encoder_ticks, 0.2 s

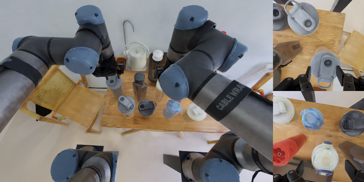R joints -48 -79 -110 -81 90 -147, 390 -125 255, 0 0 -100, -16 99 0, 87. L joints -92 -79 -110 -81 90 170, 401 157 252, 0 0 -100, -14 99 0, 58. Camera 71 -2 752, 45 6 -89, 6 -100 -3
1505,1146,800,1123,3070,371,87,1005,1150,794,1128,3072,3983,58

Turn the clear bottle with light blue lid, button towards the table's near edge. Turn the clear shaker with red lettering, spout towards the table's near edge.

1542,1272,710,1089,3070,84,88,921,1229,740,1102,3072,3615,58
